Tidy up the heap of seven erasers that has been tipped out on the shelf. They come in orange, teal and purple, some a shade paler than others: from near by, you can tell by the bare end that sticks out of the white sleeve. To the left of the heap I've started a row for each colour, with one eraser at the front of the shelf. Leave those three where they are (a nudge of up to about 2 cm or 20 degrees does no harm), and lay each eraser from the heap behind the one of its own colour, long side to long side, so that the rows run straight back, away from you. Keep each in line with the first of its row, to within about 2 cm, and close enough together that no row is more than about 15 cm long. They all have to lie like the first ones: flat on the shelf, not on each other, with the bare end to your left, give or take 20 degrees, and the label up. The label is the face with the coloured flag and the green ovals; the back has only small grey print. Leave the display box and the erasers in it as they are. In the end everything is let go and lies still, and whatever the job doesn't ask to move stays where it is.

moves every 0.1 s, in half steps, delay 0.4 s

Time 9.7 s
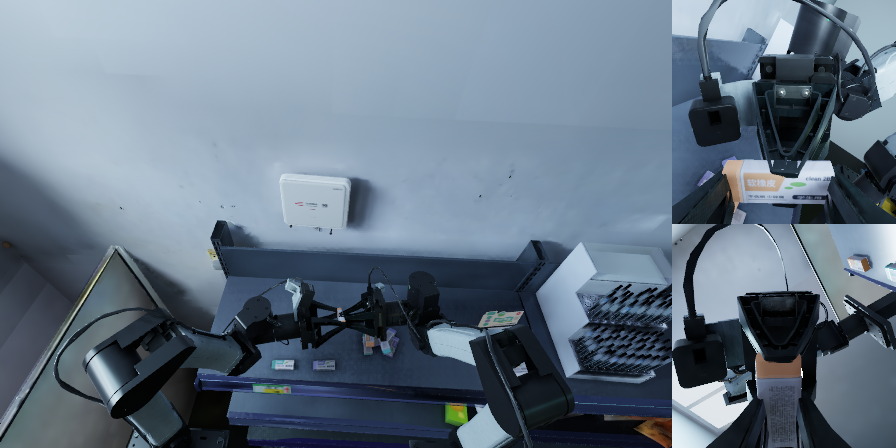C549 R506679334401506491510586449019 L507680335599502515514449415052

R500500500500500500516
hold
hold
hold
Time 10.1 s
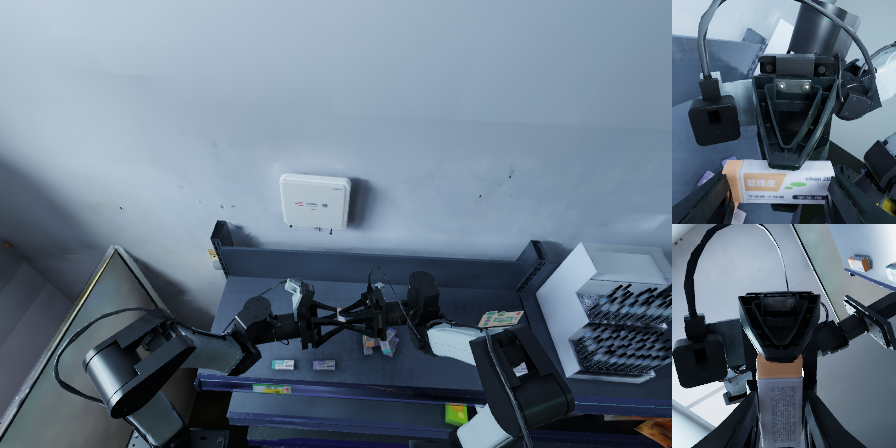C549 R506679334401506491510586450036 L507680335599502515514449415052

R521480514508504501500 L474496496500498500490
R540458528516506503500 L449494491502496498490
R565468540535502487500 L416494492497496506490
R558474527537500485500 L430498494497498506490
R570484526582490479500 L424496493497502510490
R574504525612472456500 L415518502474500540490
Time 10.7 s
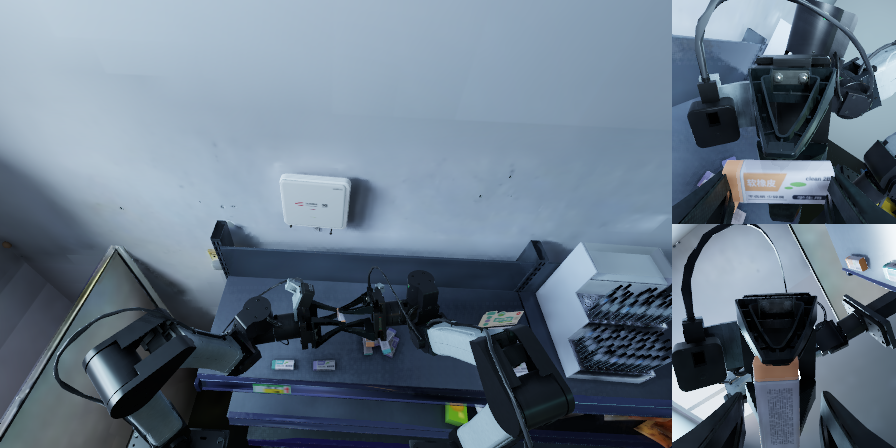C549 R507679335401507491511585448044 L507680335599502516515449415052

R584536532629458427500 L396524517456494564490
R590572530635438404527 L400514523457490574490
R594590529637418384527 L406520536463488579490
R598604531625398379513 L403558531460478591490
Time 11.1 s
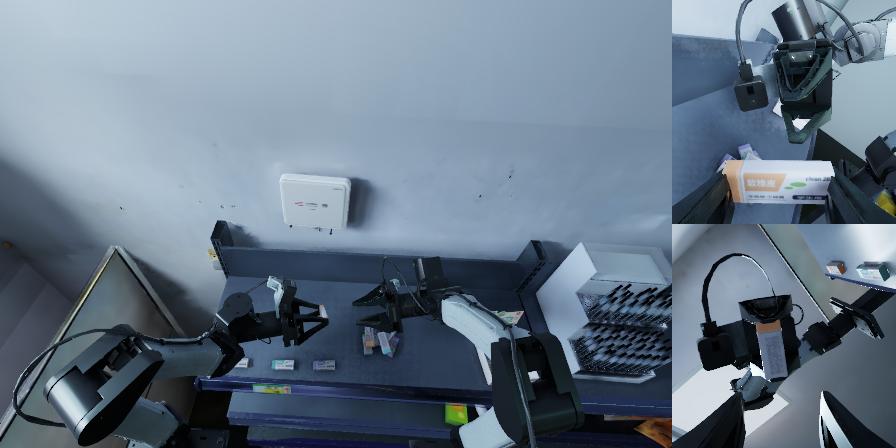C549 R515678338402517491519577439044 L497679336598506519519447417052

R600614531603394377500 L395584531459468603490
R591618520571398386500 L379592523464456611490
R587612510548408390500 L368594518471446618490
R574586509530430412500 L362598498481448603490
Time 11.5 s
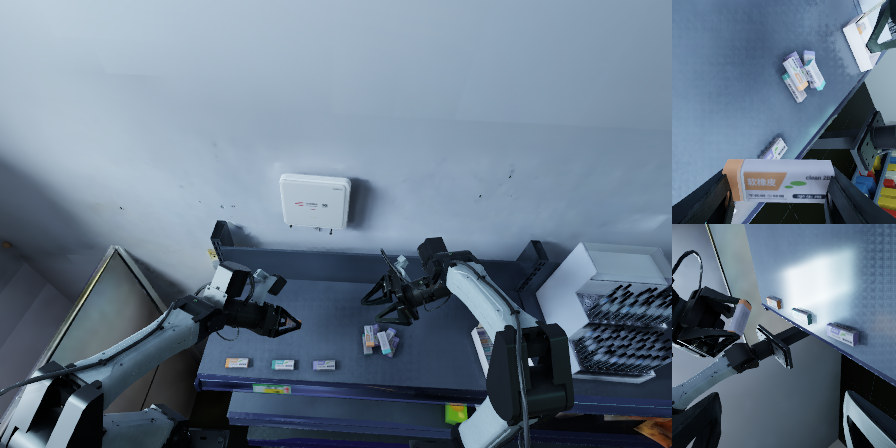C549 R525682340420560490560580495070 L477690336577564508559434454052

R562564508518450433500 L359598487490452583490
R548540506508472459500 L383576479499466554490
R534528503502486474500 L410564472501480530490
R524520502499494484500 L440542479503488516490
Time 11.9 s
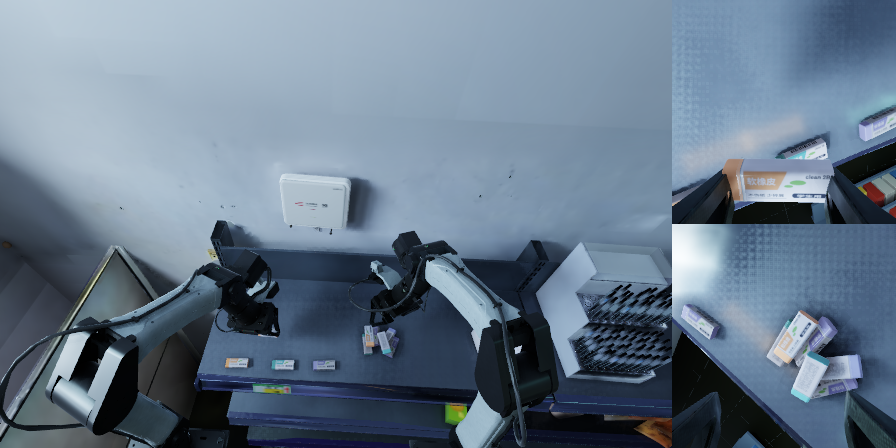C549 R534697341469595491577531556071 L461705336529596496594471481052

R516516499499498490500 L458528478501492510490
R512516497497500492500 L473516484501494506490
R510516497497500494500 L477512486502496504490
R506514497496500496500 L479508486
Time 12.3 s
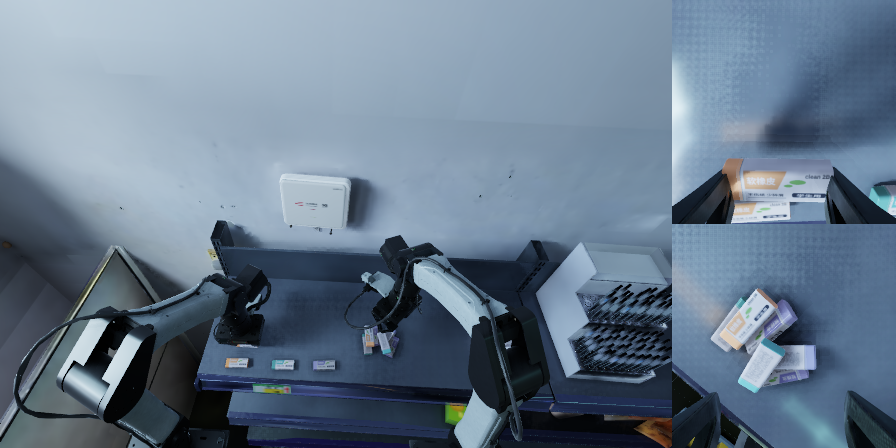C549 R539702342489599494571512570071 L447716334504600497600496494052

R505510494 L479504488
R503508494 L481502488
R503506494 L481504488
R502504496 L487502491
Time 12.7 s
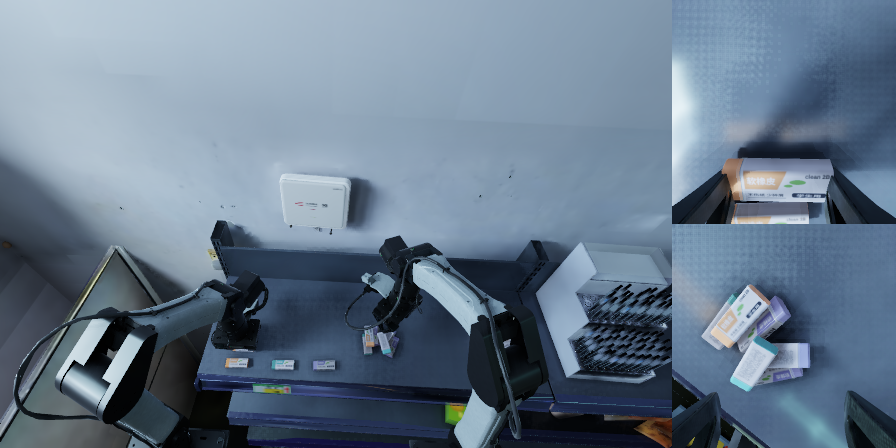C549 R540703343492599494570510570071 L445719333502600497600498494052

L490502495
L496502498
hold
hold
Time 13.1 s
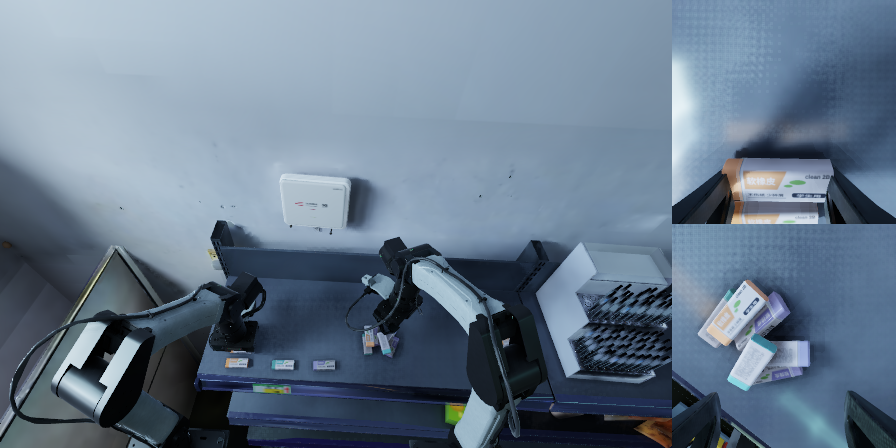C549 R541704342493599493570510570071 L444719332501600498600499495052

hold
hold
L500500500500498500520
L500500500500498500520
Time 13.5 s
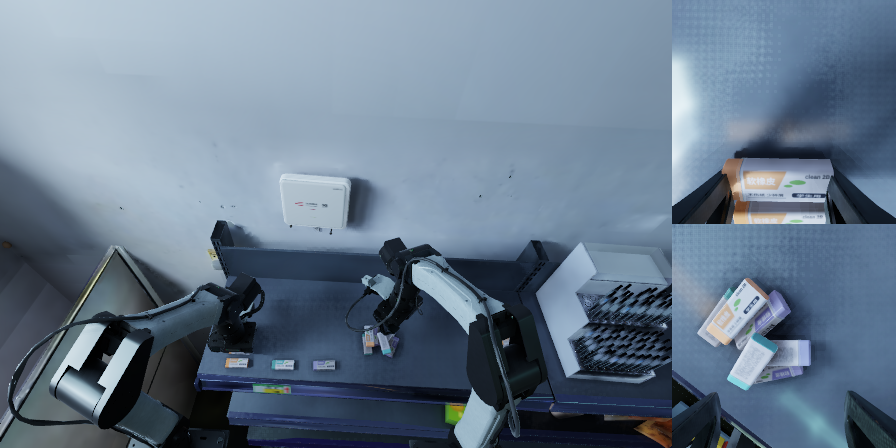C549 R541704342493599492570510570071 L443720332501600498600499496052

L500500500500500500513
hold
hold
hold
R501500486504510500468 L502482504506500497500
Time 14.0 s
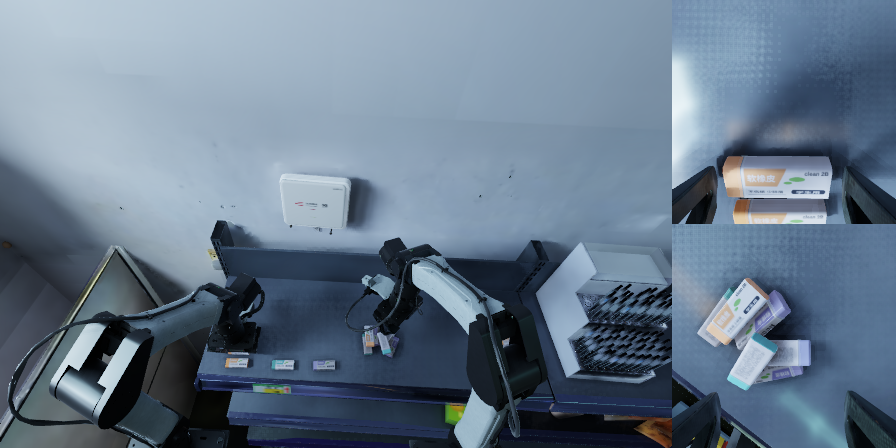C549 R541704342493599492570510570071 L443720332501600498600499496071

R501500472508518501468 L505466510513500493500
R496494455518542502485 L503446510519498490500
R486480453530562505500 L499436506519498490500
R481476460531578509500 L515422511505498466500
R483480470529588513500 L532412521491500445500
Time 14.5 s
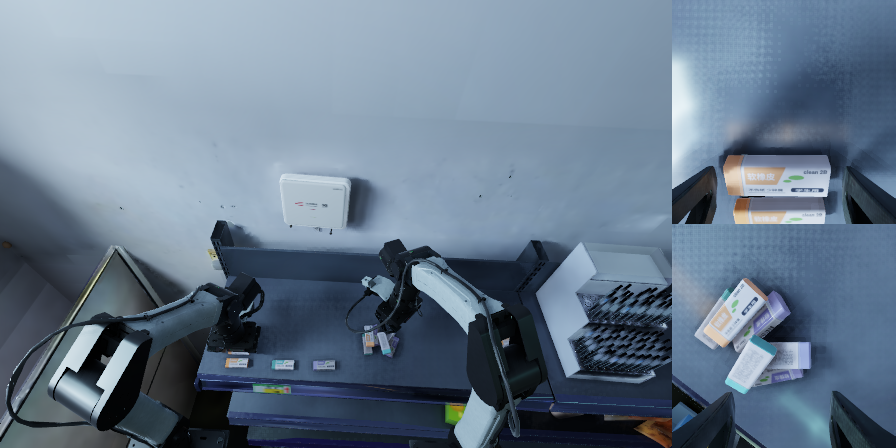C549 R541706341493599492571510570047 L443718332502600500600498496071

R487486485521578512500 L578410525474506413517
R493486489515562509500 L617412521466514388517
R498486498509542507500 L646422509457518374508
R500486500508526505500 L660416504458518364500
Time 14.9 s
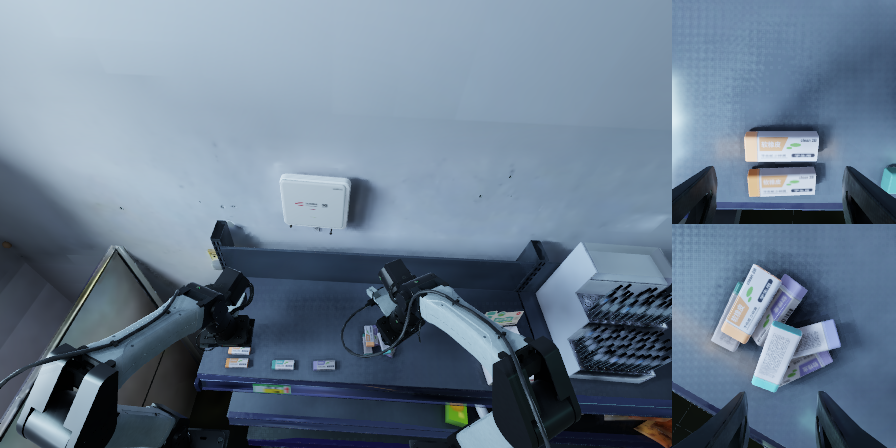C549 R539706334490599509586504551040 L442708333510599508600490500071

R500486504506516503500 L667410495456514360500
R498486504506508503500 L662406484452510359500
R498486504506506503500 L639400494461506372500
R498484502506504503500 L614398488460506388500
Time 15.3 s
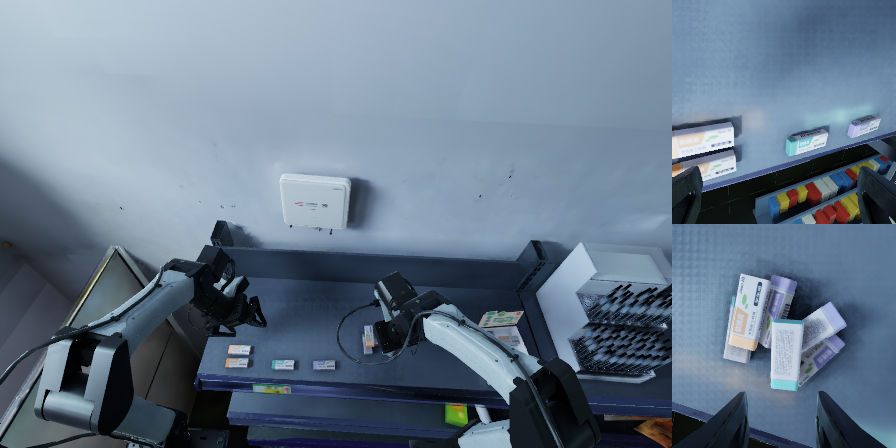C549 R537706332490598518596505526040 L454699337554584490584446508088

R498486502506504503500 L574406487457508416500
R498490502 L540420461432516448500
L520448458432518474500
L510476459433518490500
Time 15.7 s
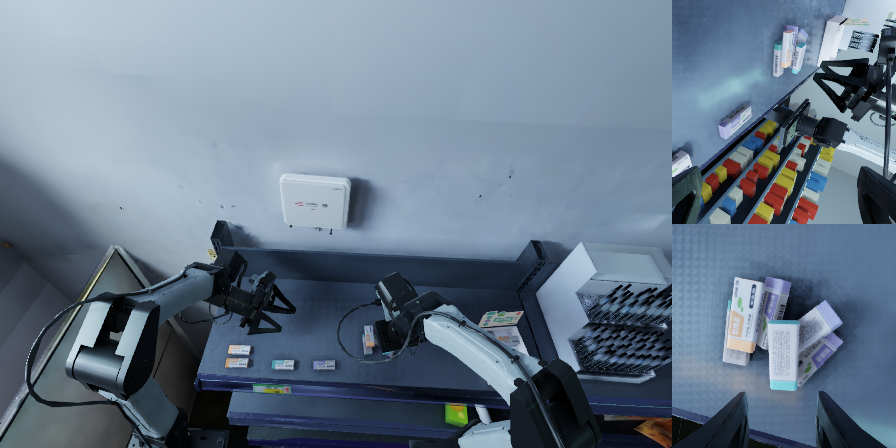C549 R537706332491598519597505522040 L477691342593534483535407505088

L505508462427516504500
L505528470428514514500
L506524480449512513500
L505516484473510508500
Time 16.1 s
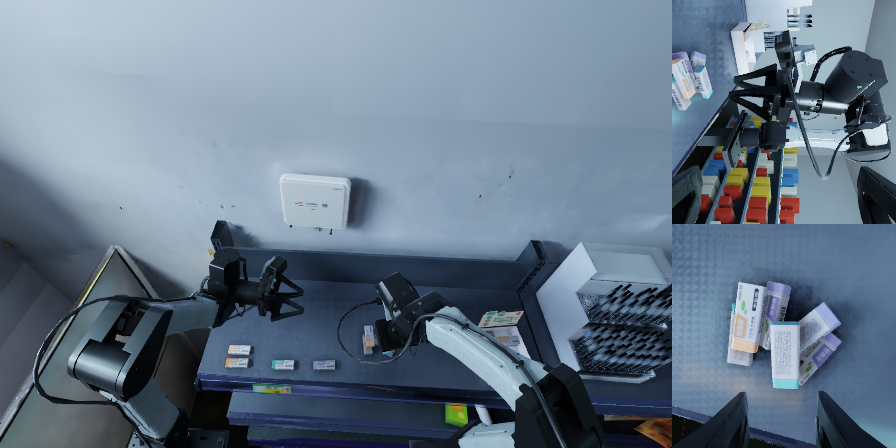C549 R537704332490597521598505521040 L484678344598502482501400497088

L505508484490510503500
L505504484494510499500
L505504488496508500500
L503512492492506503500
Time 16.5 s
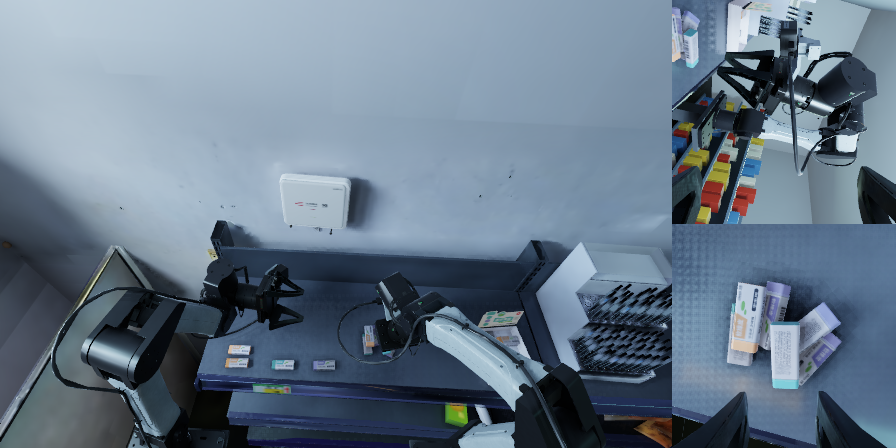C549 R537704332490597521598505521040 L484679342598498480503403524088

L500512496494504503500
L500500498506502499500
L500492502512500495500
L502494502508500497500
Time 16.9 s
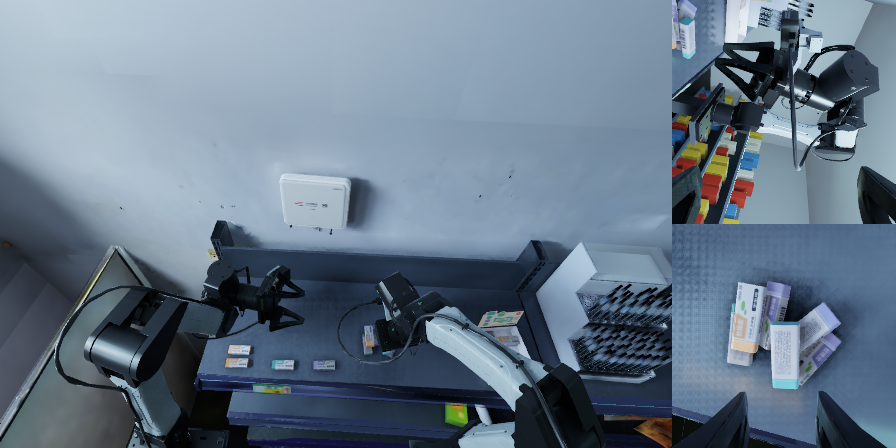C549 R537704332490597521598505521040 L485678340597498477504403525088

L502504502
L500504502
hold
hold
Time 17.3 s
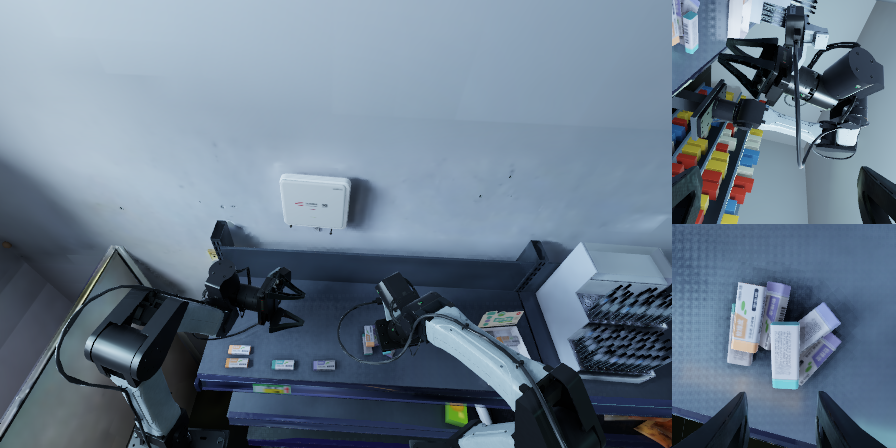C549 R537704332490597521598505521040 L485679340597498476504403526088

hold
hold
hold
hold
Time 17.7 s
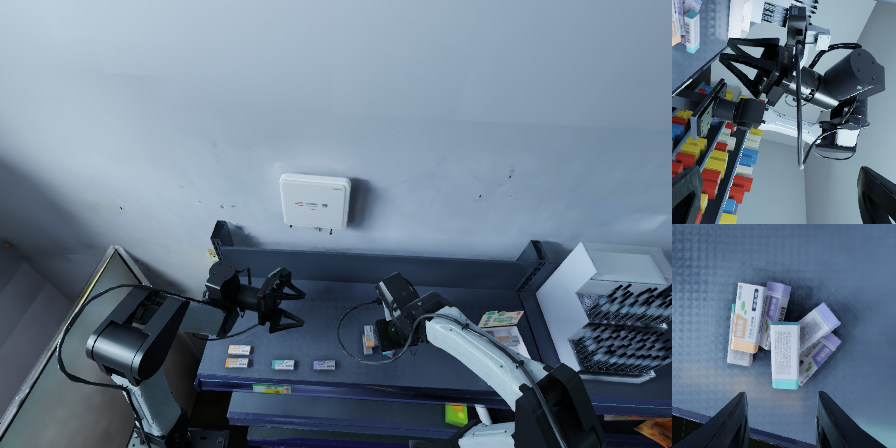C549 R537704332490597521598505521040 L485680340597498476505404527088

R504504504498486498540
R507508507496474498540
R509516507496438496521
R507524507496408496500
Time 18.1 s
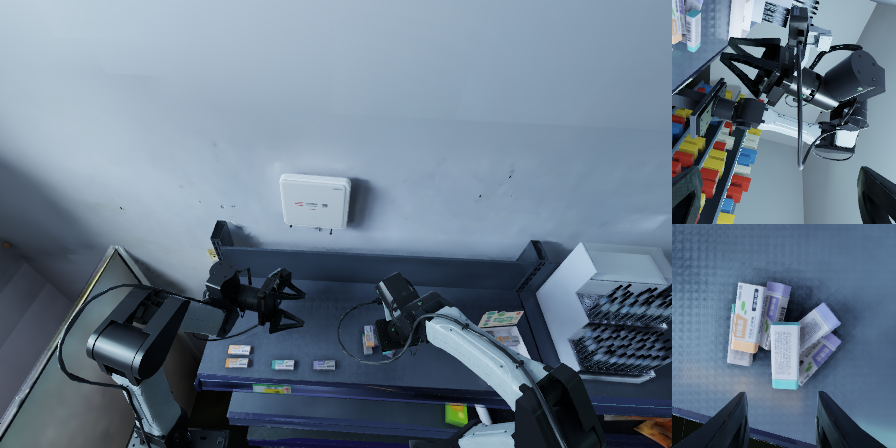C549 R537704332490597521598505521040 L485680340597498476505404528088

R502530504500380498500
R496532502504362502500
R492530497510354505500
R491532493511348507500
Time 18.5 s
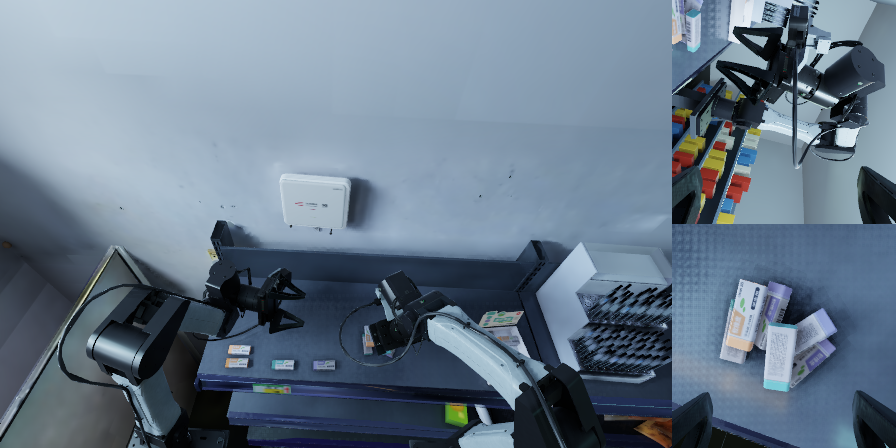C549 R539705333489597520593503536081 L485680340597498476505404528088

R487530489517354512500
R487528489519360514500
R485528489515392513500
R487536489509422511500
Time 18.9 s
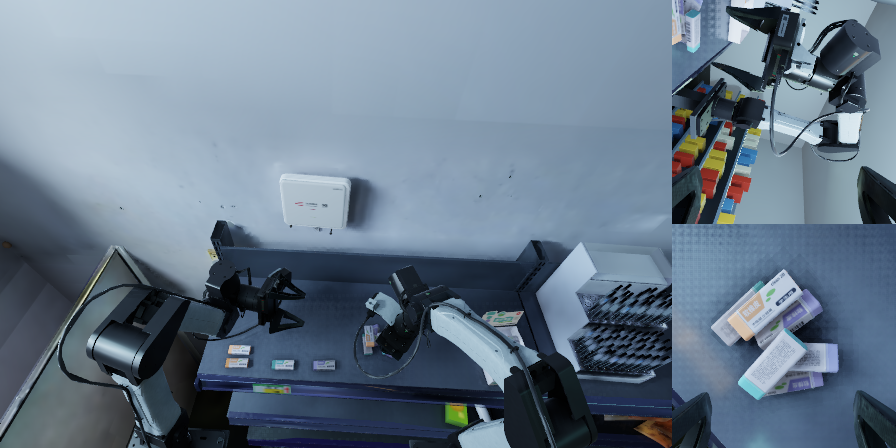C549 R539708335480597514554499584081 L485680340597498476505404528088

R487540489503454510500
R491544485495474508500
R495540484491488505500
R495534484491494505500
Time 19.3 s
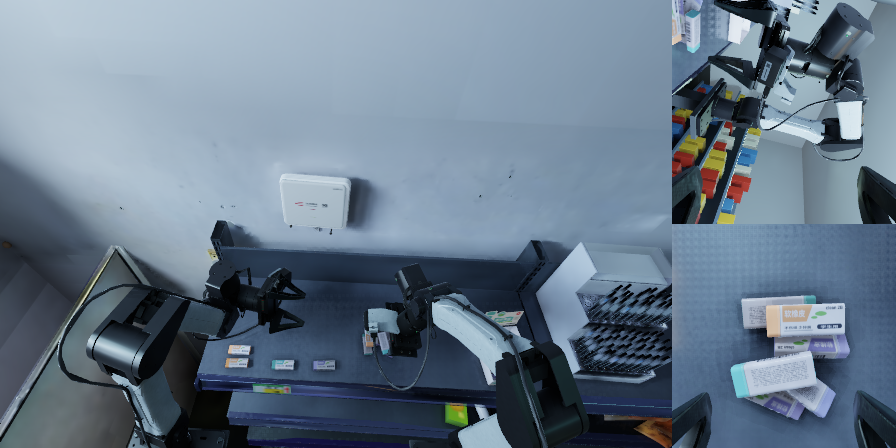C549 R538710335470595509495489599081 L485680340597498476505404528088

R498526482490496505500
R500522480488498505500
R500520482488498505500
R498520482488498503500
